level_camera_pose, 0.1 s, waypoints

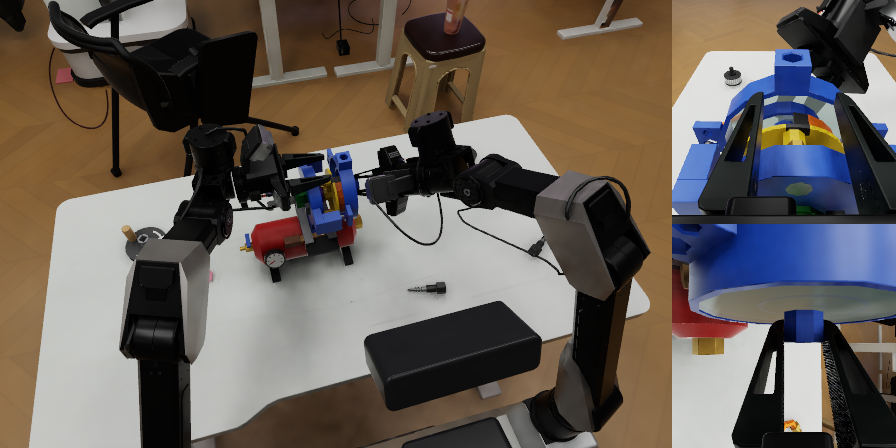R 41 625 521, -81 50 31, -18 -71 69, 22. L -26 562 504, 97 0 26, 26 0 -97, 42. Camera 805, 0 82 57, 100 0 0
R510656380419550531482429569022 L493640376597500526526500403042

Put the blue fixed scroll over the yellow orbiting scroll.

R510658380420551530481430569000 L493640376596500526526501404043
